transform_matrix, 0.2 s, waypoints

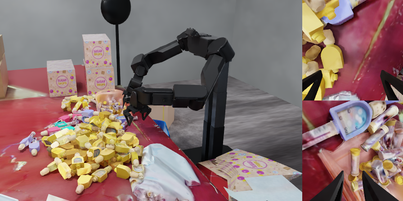R 501 -55 65, 35 -15 -92, 84 -38 38, 30. L 524 234 92, 5 -17 -98, -92 -38 2, 99. Camera 995 1745 787, -32 -88 -34, -94 35 0
right matrix: 0.412 0.841 0.351 0.501 0.911 -0.383 -0.152 -0.055 0.006 0.383 -0.924 0.065; gripper: 0.030
left matrix: 0.378 -0.924 0.053 0.524 -0.908 -0.382 -0.174 0.234 0.181 0.018 -0.983 0.092; gripper: 0.099

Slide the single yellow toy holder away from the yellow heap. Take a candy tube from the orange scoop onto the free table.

right matrix: 0.410 0.841 0.353 0.508 0.912 -0.376 -0.164 -0.054 -0.005 0.390 -0.921 0.060
left matrix: 0.368 -0.929 0.033 0.525 -0.915 -0.369 -0.166 0.228 0.167 0.031 -0.986 0.082
